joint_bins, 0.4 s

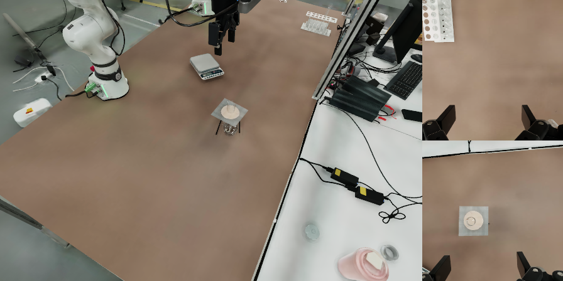R joints -1 3 0 -88 0 99 2, 607 -531 460, 12 -2 -99, -3 -100 1, 88. L joints 4 6 -5 -84 -2 89 -2, 586 524 462, -1 -6 -100, 2 -100 6, 88. Camera 854 -1153 880, -23 54 -81, 89 46 6

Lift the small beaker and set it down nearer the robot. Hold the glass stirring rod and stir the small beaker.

131 112 132 98 137 147 117 255 129 119 128 111 122 133 127 255
